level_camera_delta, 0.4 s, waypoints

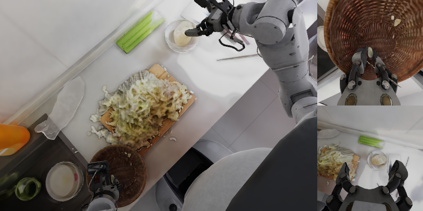R 116 591 409, -71 57 41, 51 1 86, 121. L -178 822 -132, -6 94 34, 99 0 16, 13. Camera 1064, 0 98 20, 100 0 0

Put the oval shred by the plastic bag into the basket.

L503514497500500499523
